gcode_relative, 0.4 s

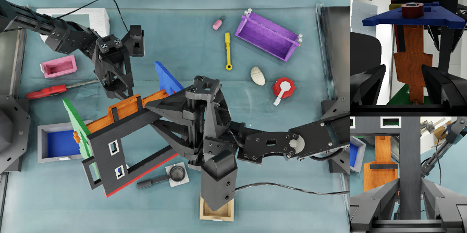R -28 33 314, 26 93 -26, 60 5 79, 26. L 65 97 172, -74 -59 31, 42 -5 91, 47. Camera -155 2 783, 26 0 -97, 1 -100 0

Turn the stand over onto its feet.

T1 G91 G1 X4.1 Y-30.8 Z17.9 A0.0 B5.6 C-7.1 S0.0
T2 G91 G1 X7.0 Y12.0 Z-4.8 A3.7 B-12.1 C-1.8 S48.0
